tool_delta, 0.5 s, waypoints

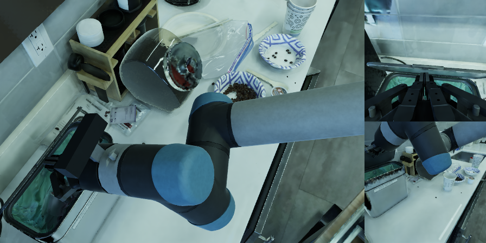R -224 542 244, -81 51 28, 33 0 95, 1. Camera 834, 0 85 52, 100 0 0

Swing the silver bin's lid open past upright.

R533507524500500500499
